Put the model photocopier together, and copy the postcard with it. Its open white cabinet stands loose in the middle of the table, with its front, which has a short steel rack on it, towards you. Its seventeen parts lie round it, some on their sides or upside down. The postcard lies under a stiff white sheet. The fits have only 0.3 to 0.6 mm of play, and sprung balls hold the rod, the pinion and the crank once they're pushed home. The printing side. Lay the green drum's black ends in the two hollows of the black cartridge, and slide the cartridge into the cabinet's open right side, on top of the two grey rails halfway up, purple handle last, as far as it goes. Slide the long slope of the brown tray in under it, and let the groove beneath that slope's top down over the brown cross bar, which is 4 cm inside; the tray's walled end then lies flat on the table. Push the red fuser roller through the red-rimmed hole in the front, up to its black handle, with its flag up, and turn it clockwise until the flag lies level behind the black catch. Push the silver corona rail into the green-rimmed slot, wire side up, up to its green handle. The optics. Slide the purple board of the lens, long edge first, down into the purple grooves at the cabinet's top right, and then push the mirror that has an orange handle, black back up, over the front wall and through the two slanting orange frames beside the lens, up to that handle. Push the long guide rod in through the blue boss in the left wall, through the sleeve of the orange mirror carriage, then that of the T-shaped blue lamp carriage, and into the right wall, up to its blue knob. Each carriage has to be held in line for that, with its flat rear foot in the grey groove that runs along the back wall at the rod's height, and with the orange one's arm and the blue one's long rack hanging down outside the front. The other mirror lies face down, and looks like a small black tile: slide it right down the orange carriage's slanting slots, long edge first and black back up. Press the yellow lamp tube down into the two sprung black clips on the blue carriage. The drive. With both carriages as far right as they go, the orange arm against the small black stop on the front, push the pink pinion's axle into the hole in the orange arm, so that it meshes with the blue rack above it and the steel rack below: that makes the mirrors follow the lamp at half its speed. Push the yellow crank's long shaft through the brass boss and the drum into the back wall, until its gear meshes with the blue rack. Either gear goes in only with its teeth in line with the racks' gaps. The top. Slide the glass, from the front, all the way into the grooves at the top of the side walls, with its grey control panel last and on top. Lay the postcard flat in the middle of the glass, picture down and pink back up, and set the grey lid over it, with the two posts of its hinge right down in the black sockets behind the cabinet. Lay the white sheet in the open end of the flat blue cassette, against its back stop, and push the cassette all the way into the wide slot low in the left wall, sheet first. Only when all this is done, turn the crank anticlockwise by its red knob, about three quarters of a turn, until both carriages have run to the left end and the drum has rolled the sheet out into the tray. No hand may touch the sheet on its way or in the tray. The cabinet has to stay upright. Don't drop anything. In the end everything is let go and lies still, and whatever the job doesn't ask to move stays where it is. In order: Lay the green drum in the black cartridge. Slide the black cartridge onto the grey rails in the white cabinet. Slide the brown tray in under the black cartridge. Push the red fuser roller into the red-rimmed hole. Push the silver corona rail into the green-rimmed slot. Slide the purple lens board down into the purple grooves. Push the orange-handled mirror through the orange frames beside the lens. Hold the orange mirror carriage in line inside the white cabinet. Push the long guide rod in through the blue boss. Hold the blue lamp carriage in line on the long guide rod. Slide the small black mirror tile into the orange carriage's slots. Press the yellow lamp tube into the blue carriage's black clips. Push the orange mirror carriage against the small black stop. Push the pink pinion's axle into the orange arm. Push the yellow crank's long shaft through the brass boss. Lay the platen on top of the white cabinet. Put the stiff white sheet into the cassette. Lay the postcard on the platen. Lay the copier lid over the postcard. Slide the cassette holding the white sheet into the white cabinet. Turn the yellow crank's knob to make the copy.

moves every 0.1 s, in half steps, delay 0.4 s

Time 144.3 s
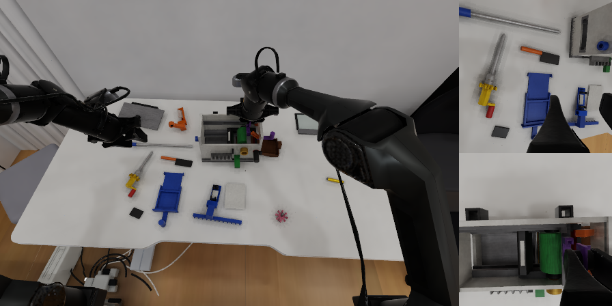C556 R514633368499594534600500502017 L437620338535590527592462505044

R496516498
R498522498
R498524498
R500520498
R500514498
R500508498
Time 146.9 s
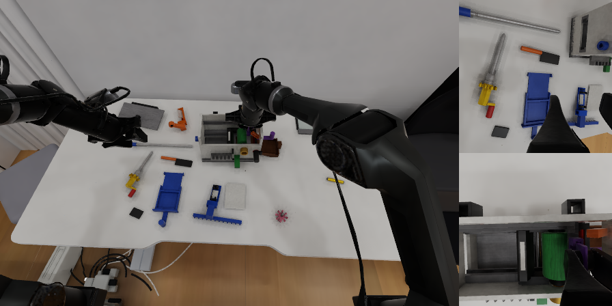C556 R514639367500594534600499502017 L437620338535590527592462505044

hold
hold
hold
hold
hold
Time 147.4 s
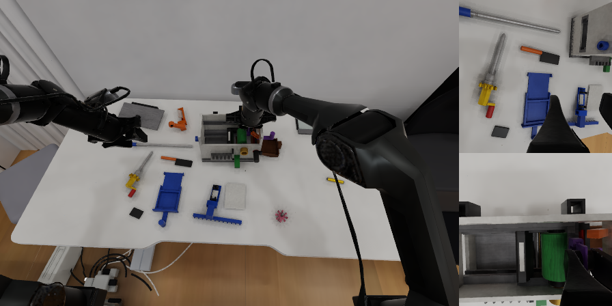C556 R514640367500594534600499502017 L437620338535590527592462505044

R500504500
R502508500
R502512500
R502514500
R502510500
R502506500
R502504500
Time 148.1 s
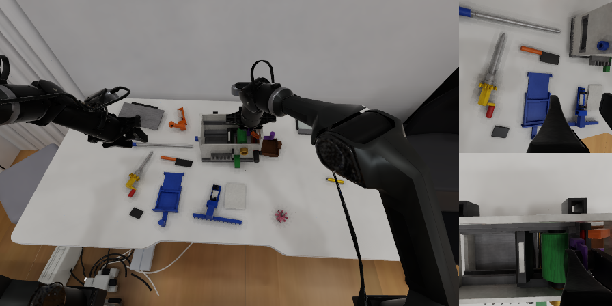C556 R514641367500594534600499503017 L437620338535590527592462505044

R502504500
hold
hold
hold
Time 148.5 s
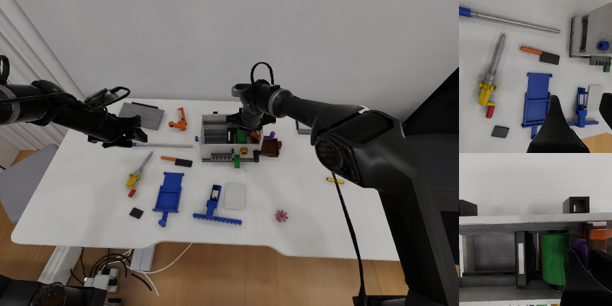C556 R514641367499594534600500502017 L437620338535590527592462505044

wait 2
R502502500500500500514 L500512504502516506489
R502502500500500500507 L502522510502532510489
L505530512503544516494
R500496500 L506534510503550518500
R502466492 L508536508503552518500
R501438484 L508536508503552518500
R501440484 L508524504503538512500
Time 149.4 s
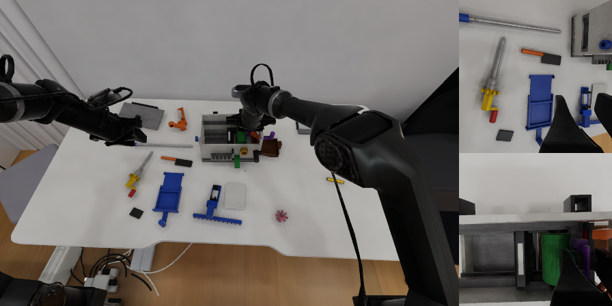C556 R514642367499594534600500502025 L436623341535591524594465495033

R517436477 L506522504503536512500
R537438468502500504500 L508524506503540514500
R539448470 L508522504503536512500
R549456476504498508500 L506522502501534512500
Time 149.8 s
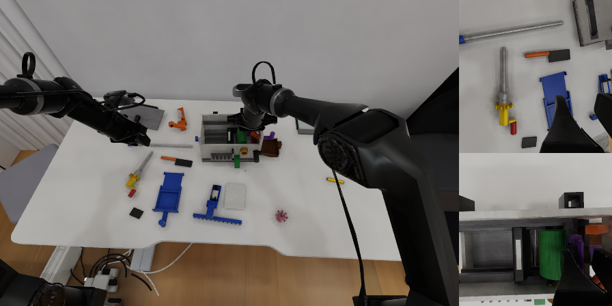C556 R515638366500594534600500502024 L437628343532593517592473472033

R561464475504498510500 L506522502501534512500
R573470471505498512500 L506522504501536512500
R549474484506500510500 L506516500500526510500
R549474484506498510500 L506516500502526510500
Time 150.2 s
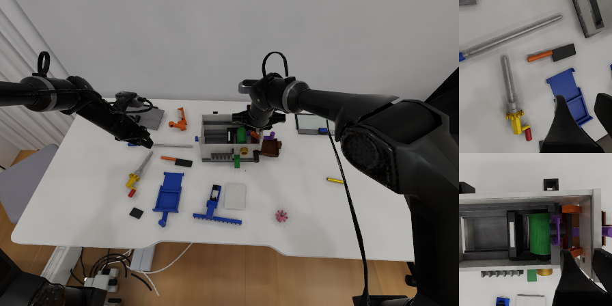C556 R519632360499594533600501502024 L437631345530594513588478458033

R557472479506498510500 L506518502502530510500
R569470471506498510500 L506522506503536512500
R549474484506500508500 L504516504500528510500
R549474484506498508500 L506516502500528510500
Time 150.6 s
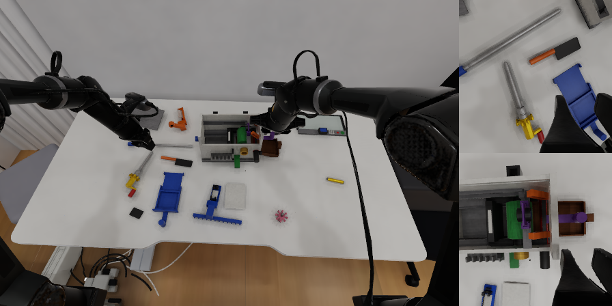C556 R530630355494594533600506501024 L438634346527596510582482446033

R557472477506498510500 L506518502500530510500
R571472471506498510500 L506522504503534512500
R549476484506498508500 L506516502500526508500
R549476484506498508500 L504516502500528508500
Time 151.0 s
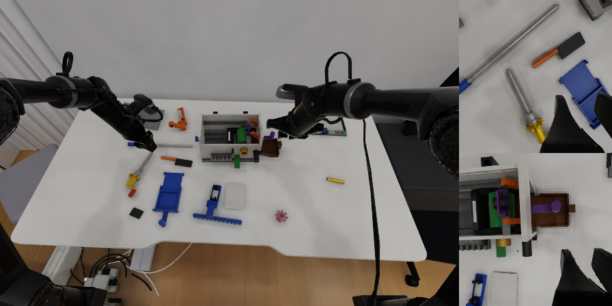C556 R540628349489594534599511501024 L438638347523597507574487434033

R557474477506498508500 L504518504500530510500
R571474469506498510500 L506520504503534512500
R549478482506498508500 L506516502500526510500
R549478482506496508500 L506516502500528510500
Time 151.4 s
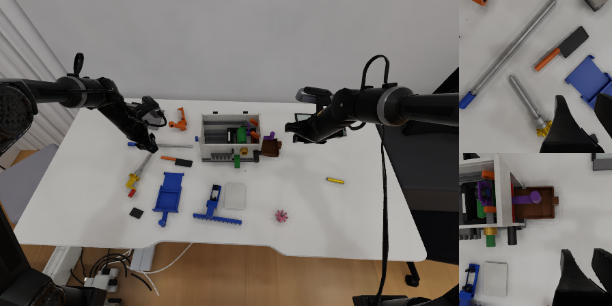C556 R549626345485593534599516501024 L439640348520598505565490425033

R557476475506498508500 L504518504500530510500
R568476467506496508500 L504520504501534512500
R547480474504496506500 L504514502500526510500
R519484485502496504500 L506518504503532512500
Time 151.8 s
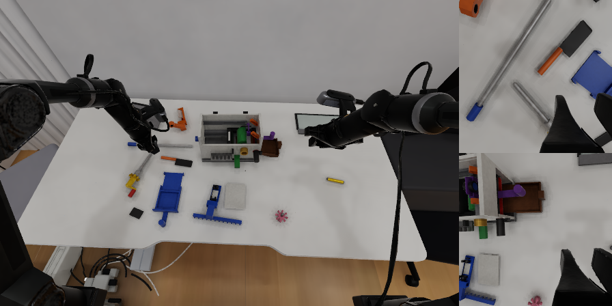C556 R559623340480591535598521501024 L439643350516599503554494416033

R502486494 L506524508503542514500
R498488498 L506532510503550516500
R498490498 L507534512503552518500
R498490498 L504522506501538514500
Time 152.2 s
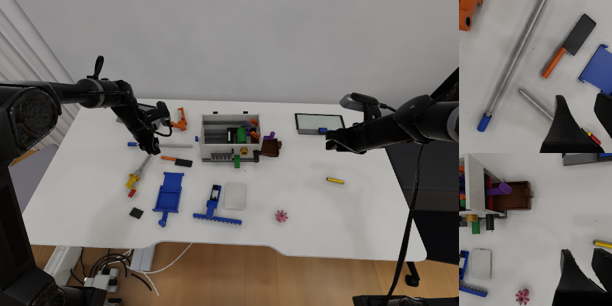C556 R568622336477590537597524501024 L440646351512599502543496410033

R498492500 L504520506501534512500
R498494500 L504518508503532512500
R500496500 L504520508503534512500
L504514504500526510500
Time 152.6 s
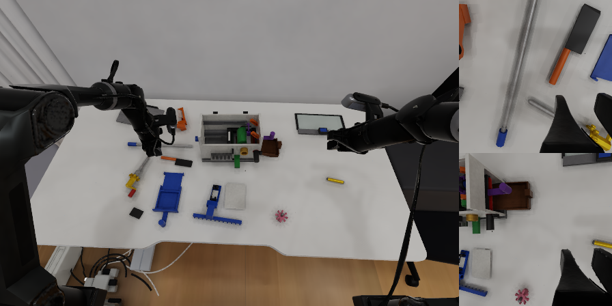C556 R568621336477590538597524501024 L441651353505600501522500402033

L504512506502524508500
L504512506502524508500
L506514508502526508500
L506514510502528510500
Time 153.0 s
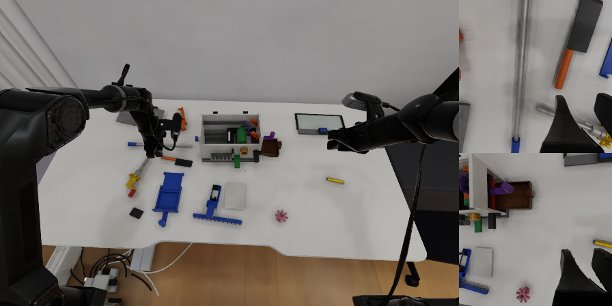C556 R568620336476589538597525502024 L441654354500600501506501400033

L504510508502522508500
L504504506502516506500
L504502504502510502500
L504500502502506502500
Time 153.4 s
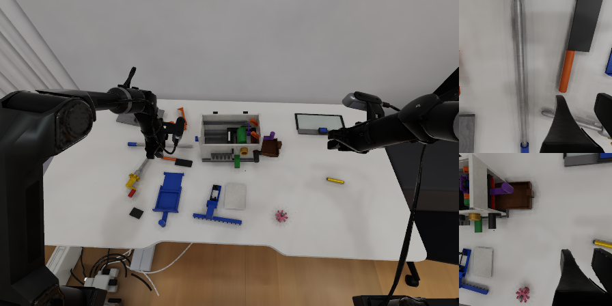C556 R568620336476589538597525502024 L441656355497600501496501400033

L504500502502506502500
L504500502
L504500502
hold
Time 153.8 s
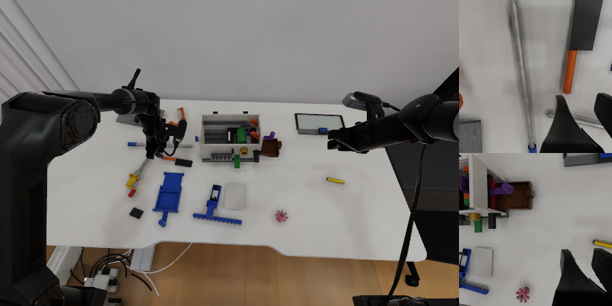C556 R568620336476589538597525502024 L441657356495600502490501401033

hold
hold
hold
L498518500500500500491
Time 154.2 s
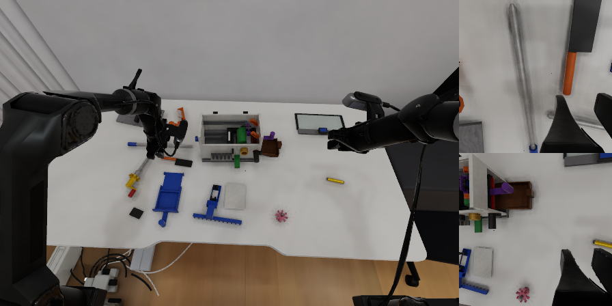C556 R568620336476589538597525502024 L442657355495600502488501401033

L498532500500500500491
L496540502
L496532502
L496524504
L496518506
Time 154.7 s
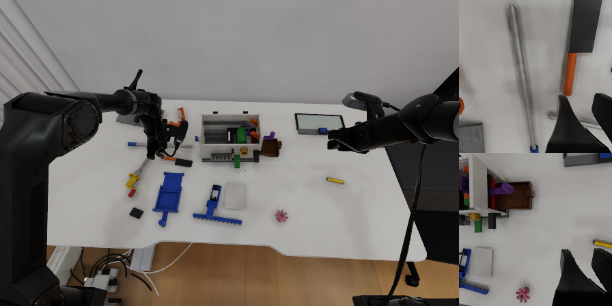C556 R568620336476589538597525502024 L442659355494600502487501401025

L496518508
L496518506
L496516506
L496516506
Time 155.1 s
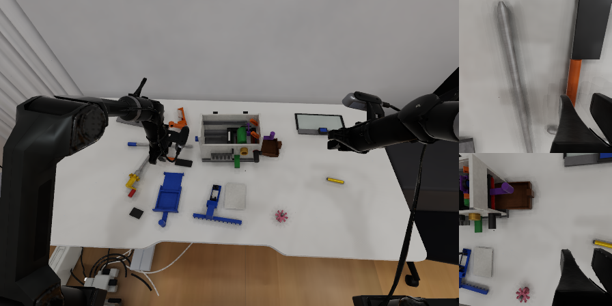C556 R568620336476589538597525502024 L442664355494600501487500401025

L494514506
L496508506
L496502506
L494502504
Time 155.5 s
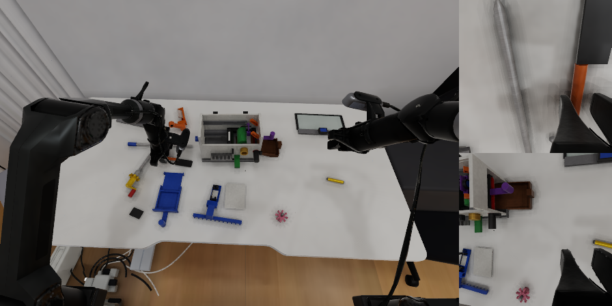C556 R568620336476589538597525502024 L442667355494600501487500401025

L494502504
L494502504
L496502504
L498502502
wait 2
L498502500500500500476
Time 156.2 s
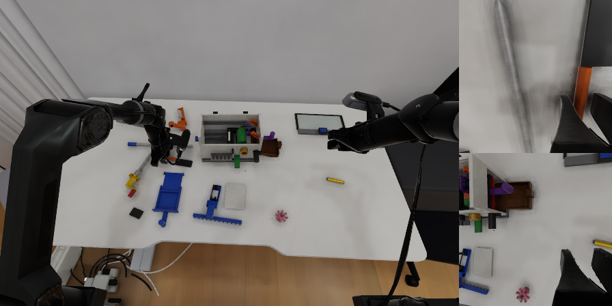C556 R568620336476589538597525502024 L442668355494600502486501401025

L498502500500500500476
L498502500500500500491
L498502500500500500492
L498502500500500500492
L498502500500500500492
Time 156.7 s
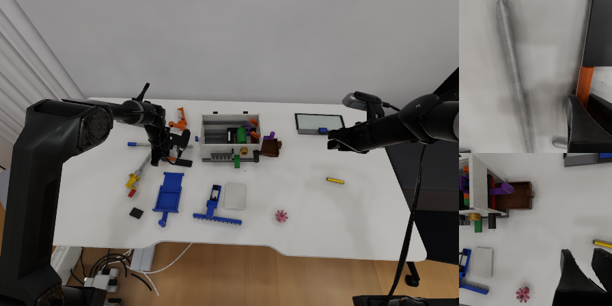C556 R568620336476589538597525502024 L442668356494600502486501401010

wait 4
L500466498
L502428496
L502388494506500498492
L506354494512500497492
L510342492518498495492
L513342487520496493492
L523344479522490491492
L531348475521484489492
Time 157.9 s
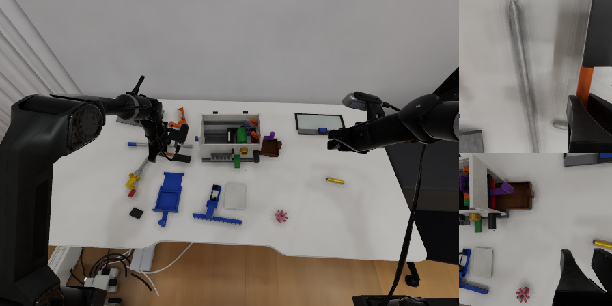C556 R568620336476589538597525502024 L442656357495600507487507401009

L552360465519474485492
L566370457515468479492
L576400448507464478492
L577426444501462476492
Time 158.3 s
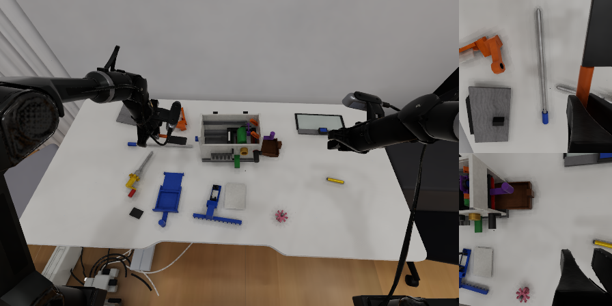C556 R568620336476589538597525502024 L442634357498598520490519402009

L560454453497470482492
L562468451493468482492
L570472449491464480492
L579476442489458477492
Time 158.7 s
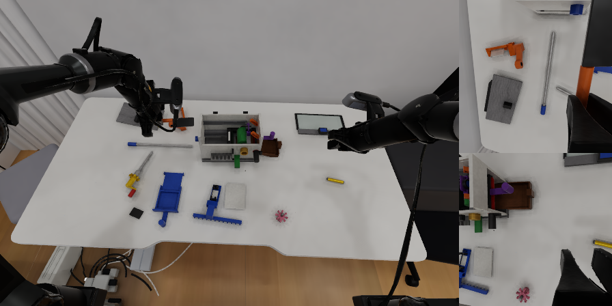C556 R568620336476589538597525502024 L451616354503595530509529405009

L585478440487456477492
L585480440485454477492
L585482440485454479492
L585482442485454479492
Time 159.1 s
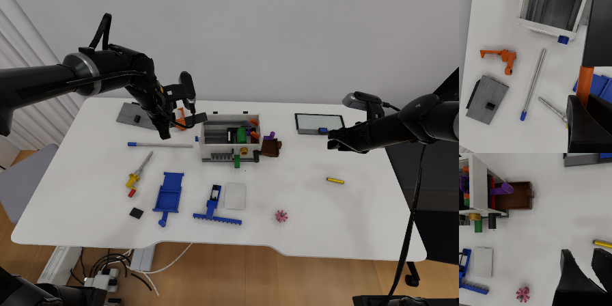C556 R568620336476589538597525502024 L463612348507596529532525409009

L585482444485454479492
L586484446483454479492
L585488444483454481492
L585490444481454483492
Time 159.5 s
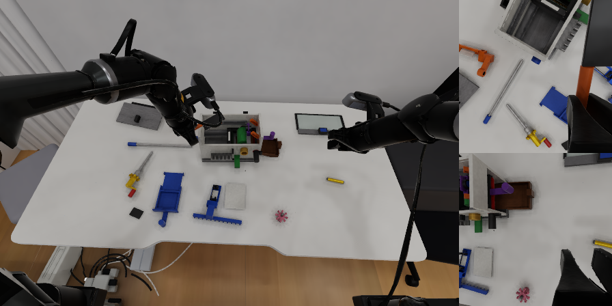C556 R568620336476589538597525502024 L474612341509596525554516417009

L583490444481454483492
L581492444481454483492
L581492444479454485492
L581498444479454487492
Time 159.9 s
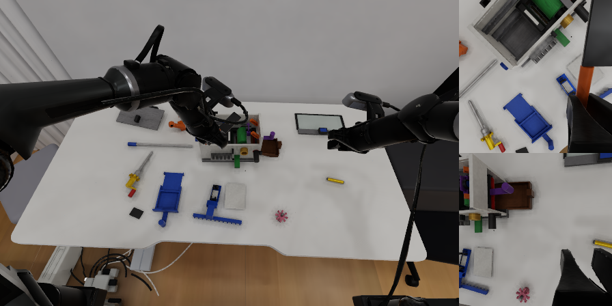C556 R568620336476589538597525502024 L487612334513597522574505433009

L579504444477454487492
L575516444478456491492
L572528447478458495492
L552520457482470497492
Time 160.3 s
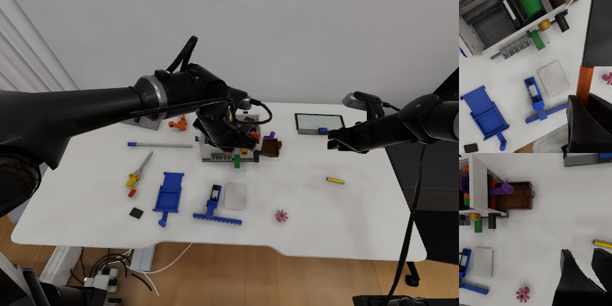C556 R568620336476589538597525502024 L500613327516597517589493455009

L540532462484476501492
L536542464484478505492
L540554464482476507492
L532564464482480509492
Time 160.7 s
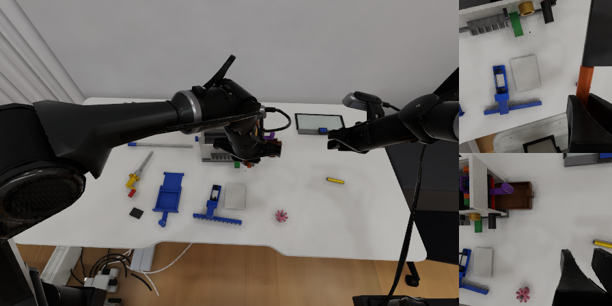C556 R568620336476589538597525502024 L512619320516598511597486482009

L525568469484484509492
L521570473484488511492
L517544477490492506492
L515544477490494506492
